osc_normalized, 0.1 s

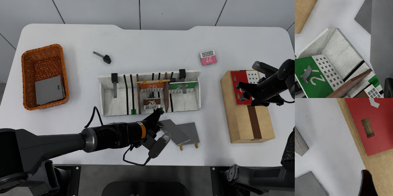R 272 -374 160, 4 9 -99, -37 -92 -10, 38. L 173 -45 159, 31 -58 -75, -59 50 -63, 5. Camera -5 3 877, 37 -1 -93, 0 -100 1

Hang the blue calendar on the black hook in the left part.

[0.024, 0.033, 0.005, 0.012, -0.012, 0.117, 0.26, 0.012, 0.084, -0.010, 0.059, 0.053, 0.090, 1.00]
